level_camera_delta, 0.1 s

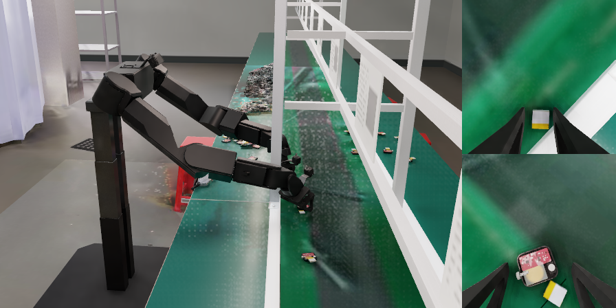R 260 770 1574, 46 80 38, 62 1 -78, 70. L 222 775 1777, 22 93 -31, -80 -1 -60, 31. Camera 785, 0 34 94, 100 0 0

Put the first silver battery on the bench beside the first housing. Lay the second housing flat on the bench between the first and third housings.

R502504506500499501501 L501505499501500500500
